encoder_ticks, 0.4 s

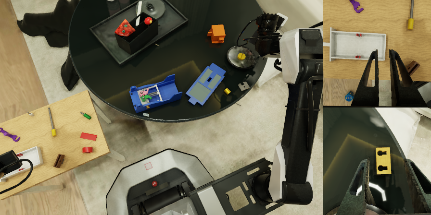R joints -26 150 -92 -15 -25 23, 493 -655 56, 40 -67 -63, -86 -51 0, 39. L joints 3 109 -46 -9 -1 1, 389 355 154, 58 4 -81, 5 -100 -1, 15. Camera 157 -33 742, 31 -13 -94, -39 -92 0
1750,3759,1004,1878,1762,2306,39,2085,3284,1520,1950,2040,2056,15

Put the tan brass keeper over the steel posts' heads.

1741,3787,974,1884,1776,2296,39,2085,3284,1520,1950,2040,2056,14
